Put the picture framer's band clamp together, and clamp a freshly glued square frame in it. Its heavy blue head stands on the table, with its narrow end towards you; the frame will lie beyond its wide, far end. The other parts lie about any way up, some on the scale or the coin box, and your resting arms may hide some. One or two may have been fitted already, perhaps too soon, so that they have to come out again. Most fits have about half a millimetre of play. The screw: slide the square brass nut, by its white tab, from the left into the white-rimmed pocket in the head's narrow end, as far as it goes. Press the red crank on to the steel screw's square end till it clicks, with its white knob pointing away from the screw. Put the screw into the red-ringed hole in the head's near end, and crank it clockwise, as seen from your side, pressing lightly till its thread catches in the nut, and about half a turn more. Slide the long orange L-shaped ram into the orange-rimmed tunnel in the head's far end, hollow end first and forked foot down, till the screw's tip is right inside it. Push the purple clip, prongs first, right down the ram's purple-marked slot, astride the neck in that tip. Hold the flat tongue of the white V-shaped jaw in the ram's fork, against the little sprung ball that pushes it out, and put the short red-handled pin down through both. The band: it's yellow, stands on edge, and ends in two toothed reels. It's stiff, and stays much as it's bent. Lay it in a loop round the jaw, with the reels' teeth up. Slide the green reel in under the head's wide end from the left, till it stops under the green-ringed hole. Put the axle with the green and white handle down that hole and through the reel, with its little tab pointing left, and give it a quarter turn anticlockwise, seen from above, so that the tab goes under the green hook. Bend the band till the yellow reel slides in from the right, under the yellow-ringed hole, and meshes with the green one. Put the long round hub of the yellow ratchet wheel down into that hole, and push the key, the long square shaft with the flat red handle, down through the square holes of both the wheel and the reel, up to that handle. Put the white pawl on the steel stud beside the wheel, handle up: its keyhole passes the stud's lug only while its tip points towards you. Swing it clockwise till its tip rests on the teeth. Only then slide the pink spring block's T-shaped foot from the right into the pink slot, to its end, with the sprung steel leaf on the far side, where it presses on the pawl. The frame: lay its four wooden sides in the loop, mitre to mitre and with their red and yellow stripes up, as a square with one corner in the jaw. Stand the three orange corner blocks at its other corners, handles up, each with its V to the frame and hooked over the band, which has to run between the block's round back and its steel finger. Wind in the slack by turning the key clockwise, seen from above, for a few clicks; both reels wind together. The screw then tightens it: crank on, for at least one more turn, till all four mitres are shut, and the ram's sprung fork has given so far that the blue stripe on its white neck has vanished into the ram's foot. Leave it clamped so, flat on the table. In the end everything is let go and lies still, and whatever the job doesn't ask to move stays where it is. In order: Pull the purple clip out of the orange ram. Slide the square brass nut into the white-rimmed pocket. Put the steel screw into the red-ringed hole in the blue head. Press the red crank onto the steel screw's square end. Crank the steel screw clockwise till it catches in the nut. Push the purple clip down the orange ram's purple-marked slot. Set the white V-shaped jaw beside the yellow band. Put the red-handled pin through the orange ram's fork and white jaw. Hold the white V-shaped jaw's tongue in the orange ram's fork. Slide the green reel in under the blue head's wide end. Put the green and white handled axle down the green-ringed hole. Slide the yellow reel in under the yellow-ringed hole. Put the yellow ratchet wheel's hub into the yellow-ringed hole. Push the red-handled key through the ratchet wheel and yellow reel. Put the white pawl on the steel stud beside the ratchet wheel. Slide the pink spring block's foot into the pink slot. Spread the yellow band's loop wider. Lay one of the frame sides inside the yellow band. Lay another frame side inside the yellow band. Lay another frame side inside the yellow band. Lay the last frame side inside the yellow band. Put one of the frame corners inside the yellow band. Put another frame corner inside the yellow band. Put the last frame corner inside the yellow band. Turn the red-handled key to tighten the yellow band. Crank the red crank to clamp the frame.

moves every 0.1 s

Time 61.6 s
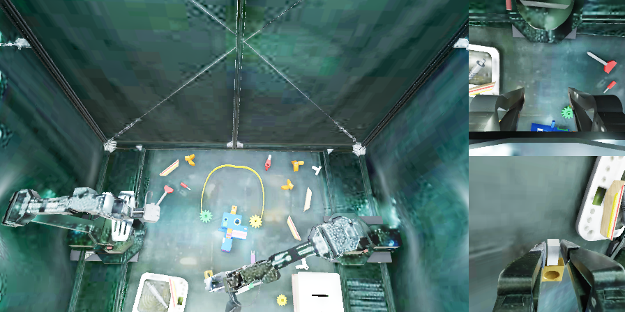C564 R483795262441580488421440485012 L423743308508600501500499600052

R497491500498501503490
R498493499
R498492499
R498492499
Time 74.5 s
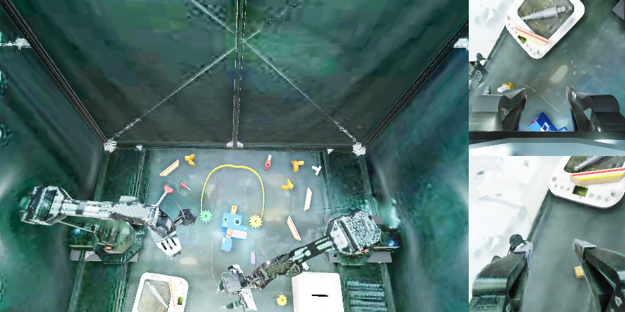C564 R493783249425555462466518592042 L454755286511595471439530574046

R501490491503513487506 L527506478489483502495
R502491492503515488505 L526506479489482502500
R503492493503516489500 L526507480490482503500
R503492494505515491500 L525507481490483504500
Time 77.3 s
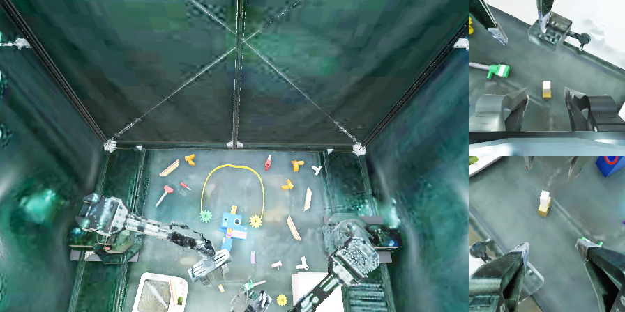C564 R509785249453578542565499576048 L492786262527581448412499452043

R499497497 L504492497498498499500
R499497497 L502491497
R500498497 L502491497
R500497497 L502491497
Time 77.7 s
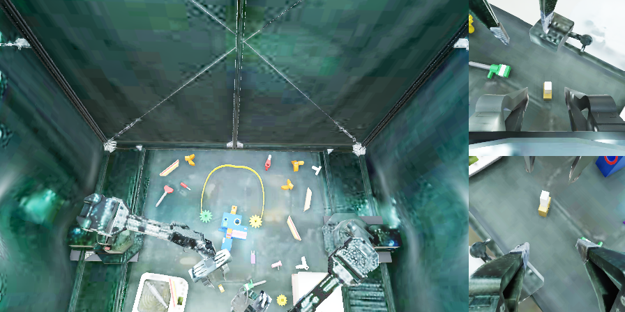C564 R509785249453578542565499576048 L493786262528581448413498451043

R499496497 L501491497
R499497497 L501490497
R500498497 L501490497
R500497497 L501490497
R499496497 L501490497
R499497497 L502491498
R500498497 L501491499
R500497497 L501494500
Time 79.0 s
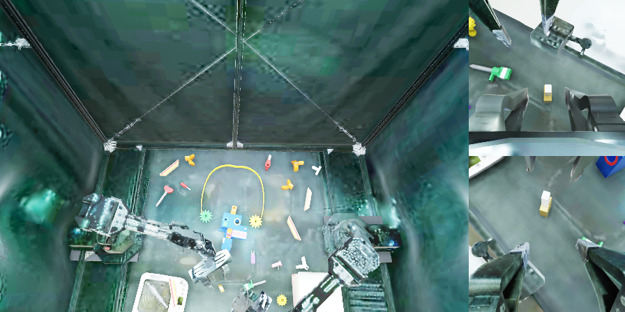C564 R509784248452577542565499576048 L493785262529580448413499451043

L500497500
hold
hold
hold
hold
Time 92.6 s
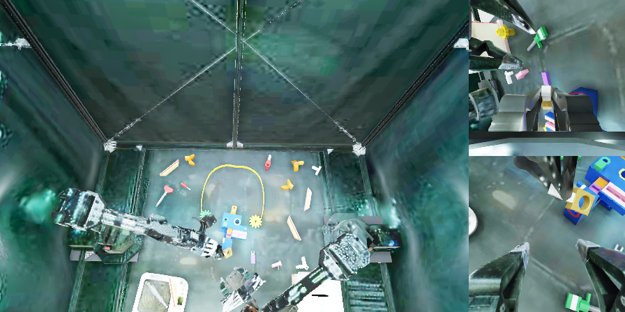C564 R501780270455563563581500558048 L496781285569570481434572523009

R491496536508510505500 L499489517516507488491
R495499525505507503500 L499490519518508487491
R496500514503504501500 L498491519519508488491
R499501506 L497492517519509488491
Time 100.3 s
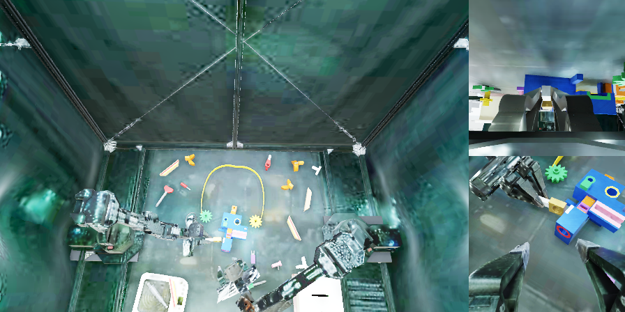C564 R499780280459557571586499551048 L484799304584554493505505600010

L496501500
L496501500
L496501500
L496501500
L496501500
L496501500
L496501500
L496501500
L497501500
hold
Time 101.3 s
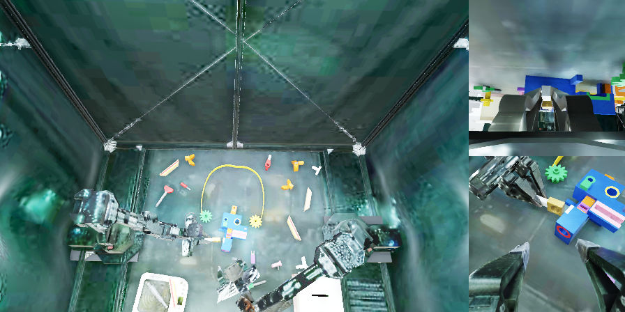C564 R499780280459557571586499551048 L483799304584554493505504600010

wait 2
L501500500
L503500500500501499491
L503500500
L503500501
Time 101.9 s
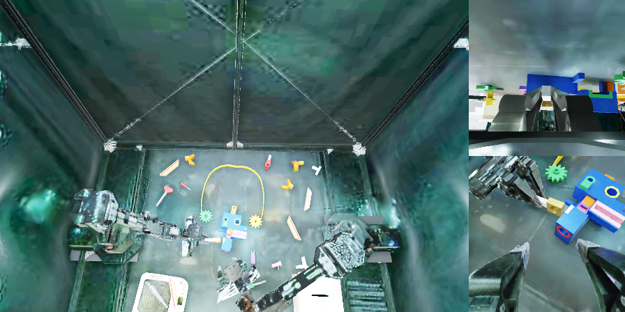C564 R499780280459557571586499551048 L483799303584553492507504600010

L503502502
L502502503
L502502503
L502502503
L502501503
L502501503
L502502503
L502502503
L502501503
L502501503
L502502503
L503502503
L504501504
L504501504
L504501503
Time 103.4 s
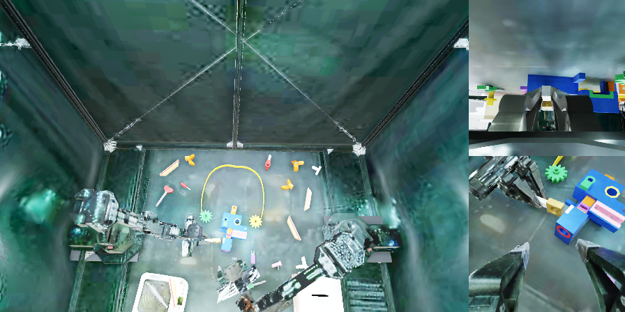C564 R499780280459557571586499551048 L483799303584553492508504600010

L504502503
L504502503
L504501503
L503501503
L503501503
L503501503
L503501503
L503501503
L503501503
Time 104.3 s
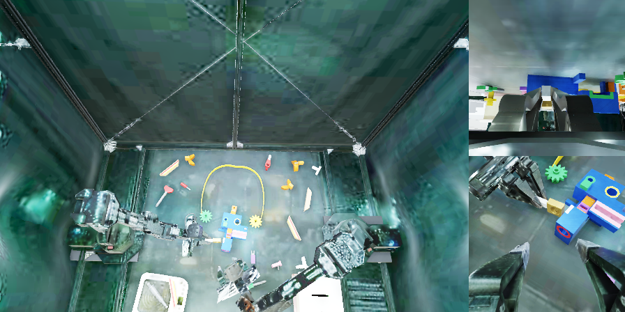C564 R499780280459557571586499551048 L483799303584553492508504600010

L503501503
L502501502
L501501501
L501501501
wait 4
L502499501
hold
hold
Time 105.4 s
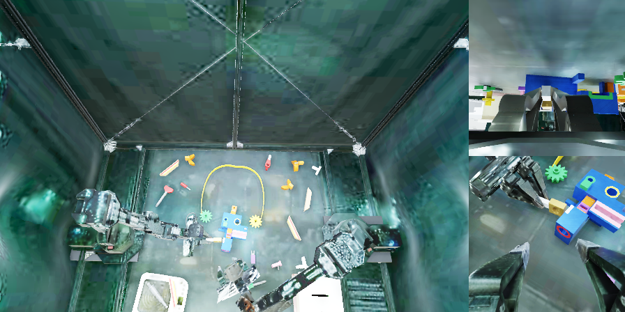C564 R499780280459557571586499551048 L484799303584553492507504600010

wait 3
L501500500
L502500499
L503500499
L503501499
L503500498
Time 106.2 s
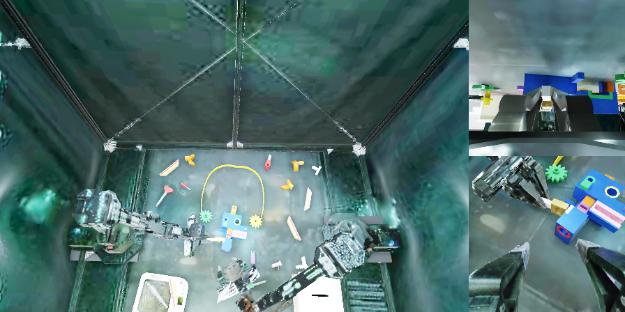C564 R499780280459557571586499551048 L485799304584553493506504600010

L502501497
L501502496
L500503495
L500502494
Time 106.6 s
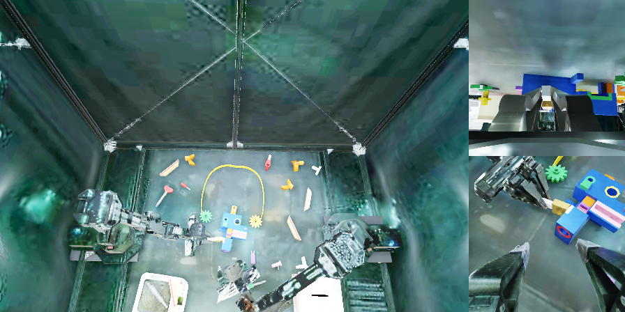C564 R499780280459557571586499551048 L486800304584553493505505600010

L500502494
L500502494
L500502494
L500501495501504501491
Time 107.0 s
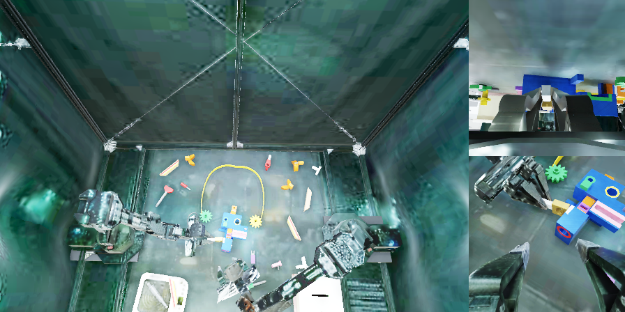C564 R499780280459557571586499551048 L486800304584553494505505600010

L501500496501507502491
L502499497501509504491
L503497499502510504491
L503495500502511504491
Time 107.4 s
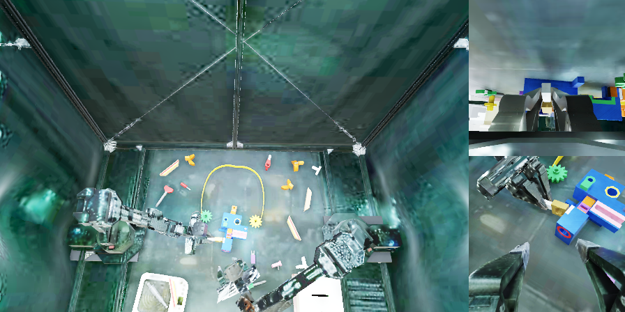C564 R499780280459557571586499551048 L486801304581558487512506599010

L504494500502511504491
L504493500503511504491
L504494499503508502491
L504494498503505500491
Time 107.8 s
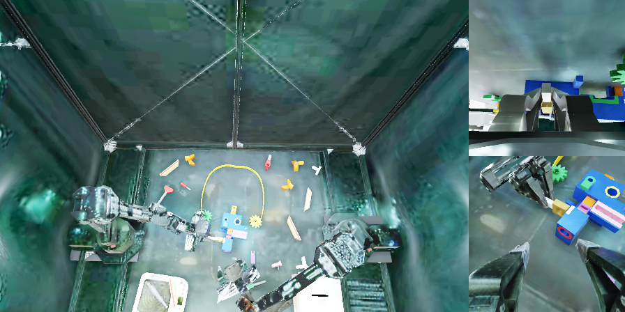C564 R499780280459557571586499551048 L486800305575563480521505598010

L505494497501502499491
L504494498
L504493498
L504493498
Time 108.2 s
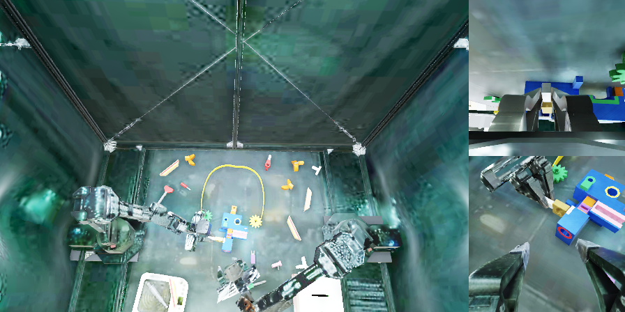C564 R499780280459557571586499551048 L486801305575563480521505598010

L504494497
L504494497
L504493497500501497491
L504493498
L504494497
L504493497
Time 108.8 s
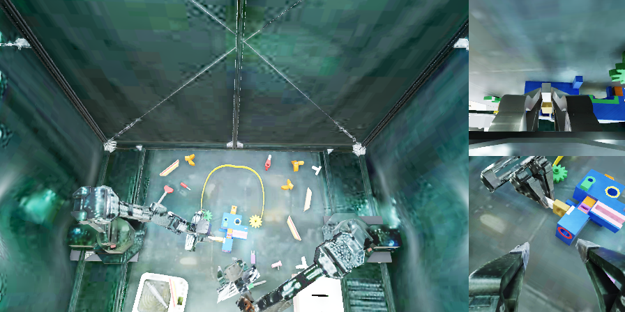C564 R499780280459557571586499551048 L486801305575563480522505598010

L504494497
L504494497
L504494497
L504494497
L501495498
L497497499500501499491
L496497499
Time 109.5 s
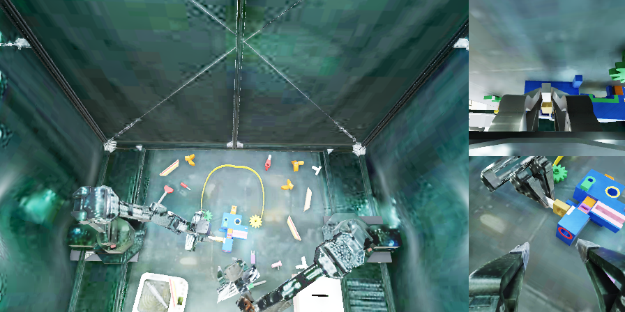C564 R499780280459557571586499551048 L486800305575563480522505597010

L494498500
L491500501500499500491
L490501502
L493501501
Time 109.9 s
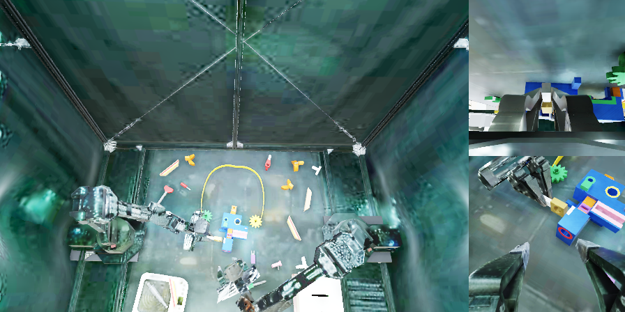C564 R499780280459557571586499551048 L485801305575563480521505598010

L495500500
L496499499
L496499499
L496499499
L497499499
L497499499
L497499499
L497499499
L497499499
L497499499
L497499499
L497499499
L497499499
L497499499
L497499499
R499496503496500498500 L496495498500498499491
R498493508492501495500 L496490498501495498491
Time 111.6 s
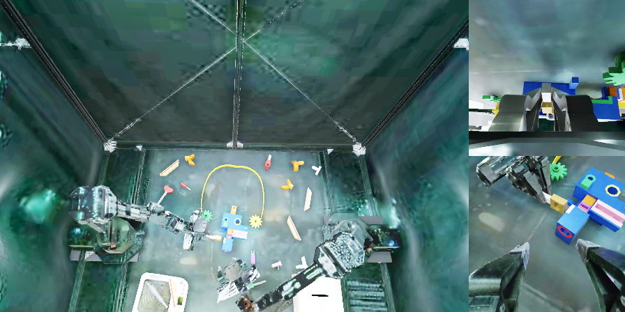C564 R499780280459558570586498551048 L484800306576563482520505598010

R496486510488501493500 L493486496501493497491
R494479511485501493500 L490486492501492498491
R494477508484500495500 L488490492500492499491
R494478505486500497500 L489495491498492500491
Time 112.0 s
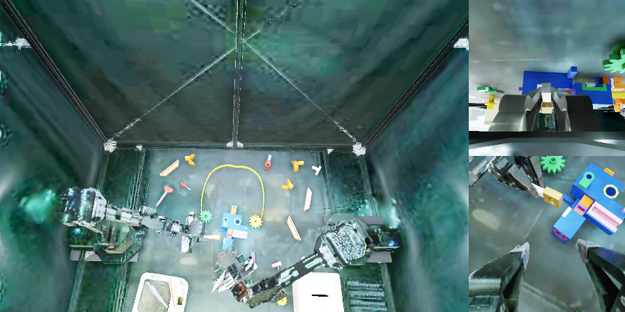C564 R498777284467572562586496551048 L483795305579560490510502599010

R495483502491500499500 L494503494498495500491
R497488499495499501500 L498508495
R498491497497499501500 L500510497
R498491498 L501511496
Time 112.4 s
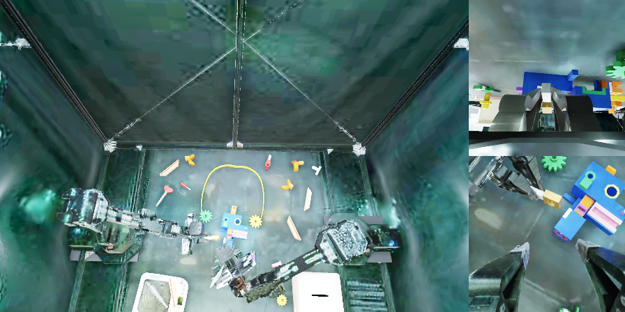C564 R497775285469576557586498551048 L483797305580560494505504600010

R499492498 L502509495
R498492498 L502509495
R498492497 L503506495501501500491
R498492498 L503504495
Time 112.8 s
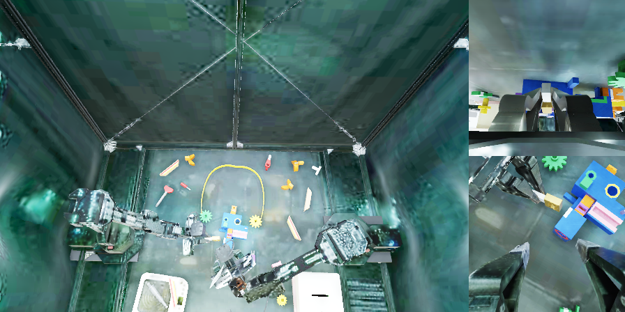C564 R497775285469577556586498551048 L483800304579561494504504600010

R499492499 L502501495
R499492499 L501499496
R499492499 L501499497
R499492499 L501500497
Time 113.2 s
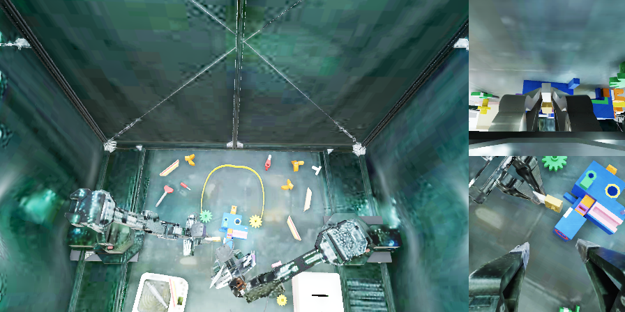C564 R497775285469577556586498551048 L483800304579561494504504600010

R499492498 L501500496
R499494499 L500500496
R499496499 L500500497
R499497499 L500500497
R499497499 L500500496
R498497499 L500499496
R498497499 L500500497
R499497499 L500500496
R499498500 L500500497
R499498500 L500500496
R499498500 L500500496
R500498499 L500500496
R500498499 L500500496
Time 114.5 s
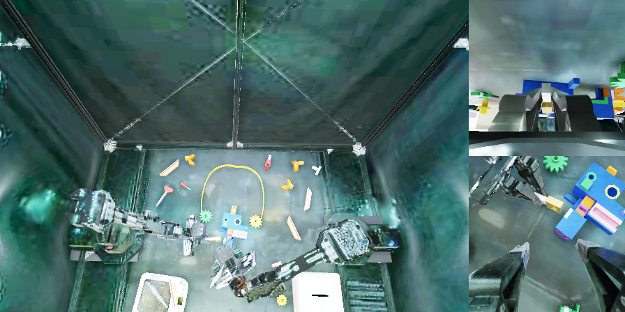C564 R497773284468577556586499551048 L483800304579561494504504600010

L500500496
L500500497
hold
L500500498
L500500498
L500500498
hold
hold
L500500498
L500500498
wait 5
L502500499500500501491
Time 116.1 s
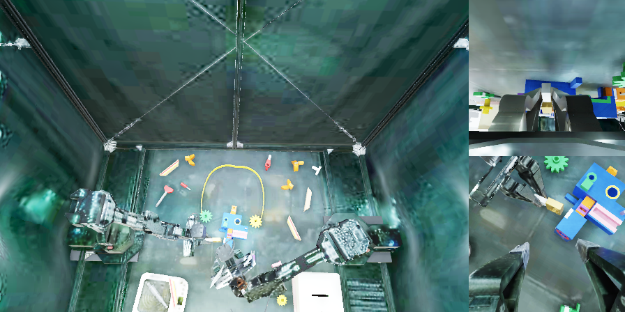C564 R497773284468577555586500551048 L483800303580560494505504600010

L505498498500500502491
L504499498
L502499499
hold
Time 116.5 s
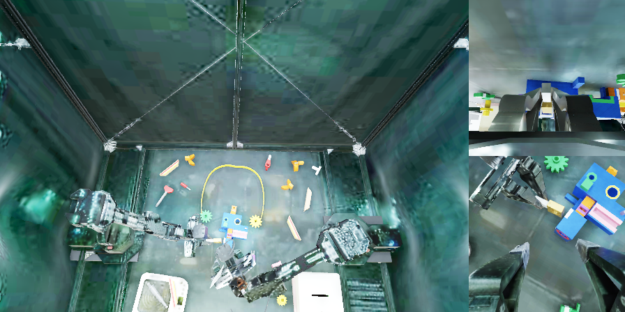C564 R497773284468577555586500551048 L484800303578562493506503600010

hold
hold
hold
hold
hold
L501498500
hold
hold
L501498500
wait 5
L502499501
L504500501
L504500501
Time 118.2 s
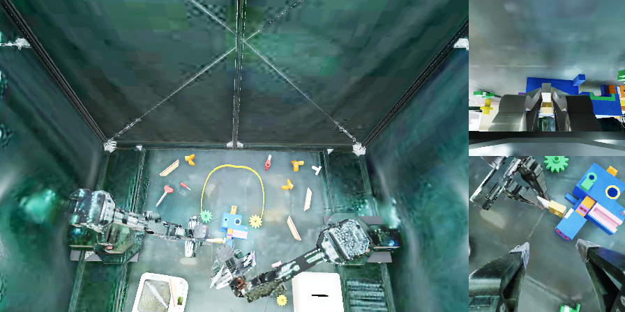C564 R497773284468577555586500551048 L485799302579561493506503600010

L502500501
L500502501
L500502502
L500502501
L500502501
L500502501
L500502502
L500502502
L500502502
L500502501
L500502501
L500502501
L500502501
L500502501
L497502502500499500491
L494503502
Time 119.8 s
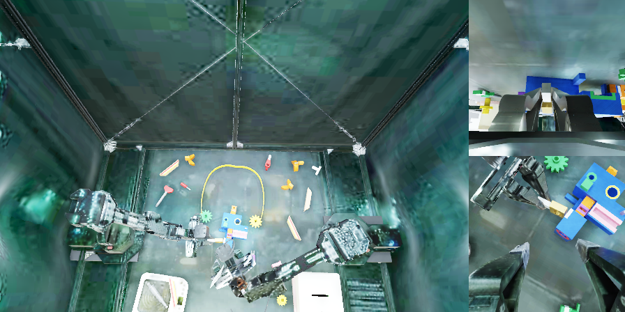C564 R497773284468577555586499551048 L486799303579561493506504600010

L492502502
L492503502
L494502502
L495502502
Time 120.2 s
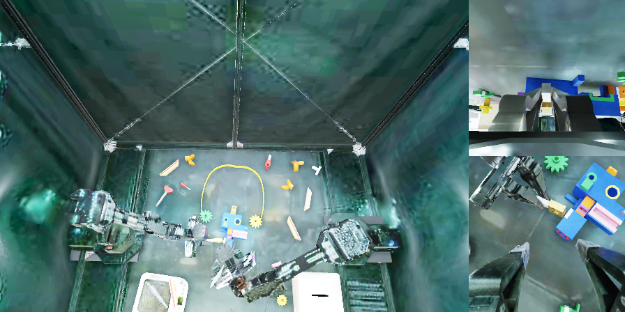C564 R497773284468577555586499551048 L485799303579561494505504600010

L496501502
L495501502
L495501502
L495501502
L496501502
L496501502
L496501502
L496501502
L496501502
L496501502
L499501501
L502500501
L503499500
L502500500
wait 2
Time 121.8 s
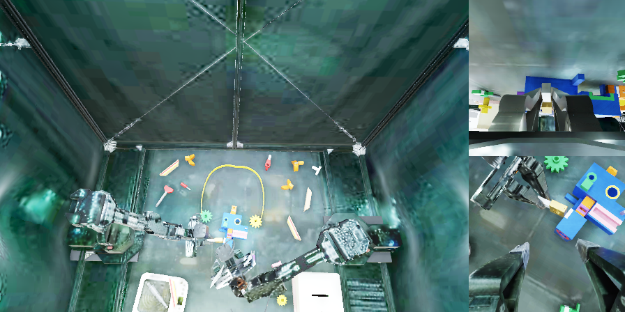C564 R497773284468577555586499551048 L486799303579561494505504600010

L499502500
L501502500
L502501499
L502501499
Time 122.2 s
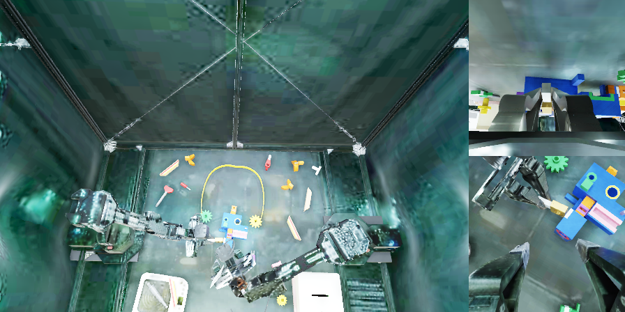C564 R497773284468577555586499551048 L486799303579561494505504600010

L503500498
L502501497
L501502497
L501502496
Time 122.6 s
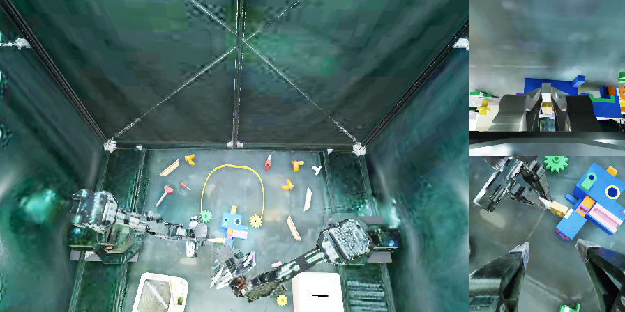C564 R497773284468577555586499551048 L486800303578562494504504600010

L501501495
L502501495
L501501495
L502500496501502501491
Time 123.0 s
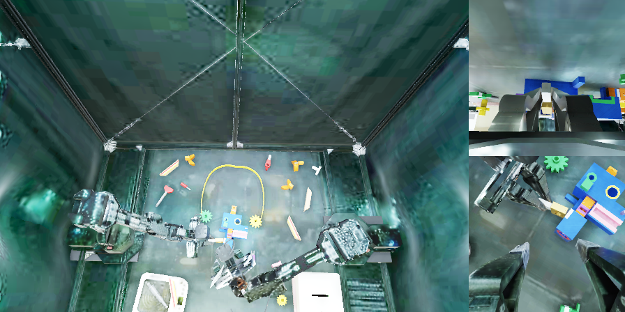C564 R497773284468577555586499551048 L486800303579562495503504600010

L502500496501503501491
L502499498501506502491
L502498500501508503491
L502497502502510504491
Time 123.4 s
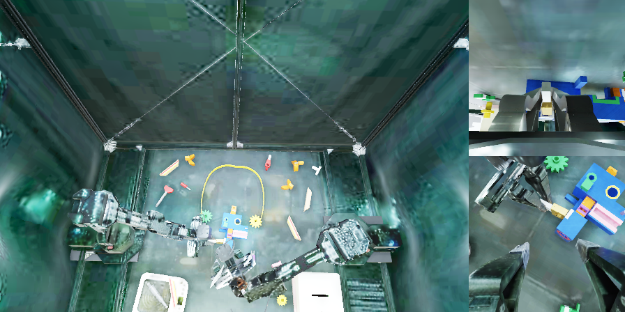C564 R497773284468577555586499551048 L487800302577564491508504600010

L502497502502510505491
L501496503503510505491
L500497503503511506491
L501497502503508503491
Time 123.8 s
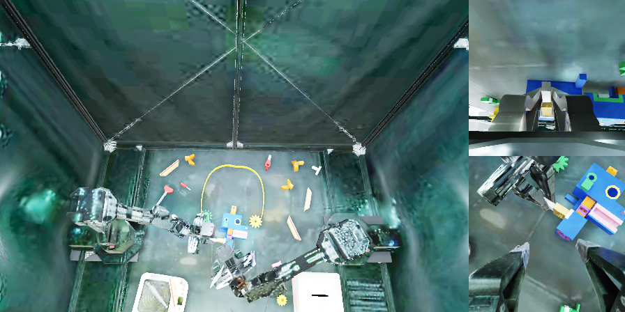C564 R497773284468577555586499551048 L488800303571569484517506598010

L501497501503505501491
L501497501502502500491
L501497500
L500497500
